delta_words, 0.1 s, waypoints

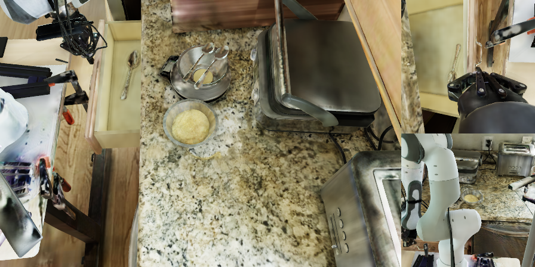R -345 823 695, 22 95 -23, -98 21 -5, 0. Camera 755, 1 89 46, 100 -1 0

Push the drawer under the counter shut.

R right 23 up 1 away 1 tipright 4 open 1
